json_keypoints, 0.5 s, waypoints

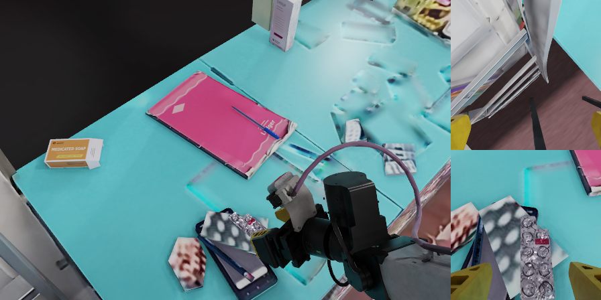R 386 -130 68, 52 60 -60, 68 -72 -14, 60. L 273 351 307, 43 -1 -90, -1 -100 1, 94. Camera 68 -33 698, 61 -4 -79, -7 -100 0
{"right": {"points": [323.1, -202.2, 139.8, 358.5, -100.7, 73.1, 412.9, -158.7, 62.0]}, "left": {"points": [221.6, 352.5, 415.1, 272.8, 294.1, 307.3, 273.4, 408.5, 306.3]}}

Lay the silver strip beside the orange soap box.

{"right": {"points": [325.0, -202.7, 96.6, 360.3, -101.3, 29.8, 414.4, -159.0, 18.6]}, "left": {"points": [221.6, 352.5, 415.2, 272.8, 294.0, 307.3, 273.4, 408.4, 306.3]}}
